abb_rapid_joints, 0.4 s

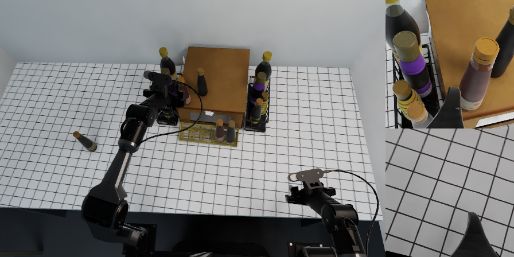R joints 7 48 -36 10 50 -12, 205 -251 178, 50 15 -85, 26 -96 -1, 50. L joints -15 93 -90 -5 37 4, 471 192 319, 79 -19 -59, -24 -97 0, 64. Camera -6 2 1029, 42 13 -90, 11 -99 -10
T_ROB_R: MoveAbsJ [7.0,47.7,-35.6,9.5,50.5,-12.3], vmax, fine, tool0;
T_ROB_R: g_MoveTo 49.9;
T_ROB_L: MoveAbsJ [-14.8,93.2,-89.9,-5.2,37.2,4.1], vmax, fine, tool0;
T_ROB_L: g_MoveTo 63.8;

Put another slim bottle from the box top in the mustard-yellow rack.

T_ROB_L: MoveAbsJ [-15.6,98.9,-92.9,-4.1,34.5,3.3], vmax, fine, tool0;
T_ROB_L: g_MoveTo 69.5;
